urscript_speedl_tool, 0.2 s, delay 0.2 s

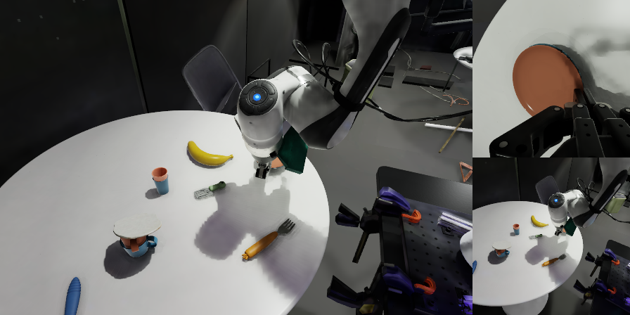R 90 500 618, 16 86 49, -27 51 -81, 5. Camera 533, 0 60 80, 100 0 0

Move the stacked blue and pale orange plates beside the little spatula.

speedl(in_tool([-0.022, 0.093, -0.056, 0.01, 0.00, -0.02]), a=5)
rq_move(254)
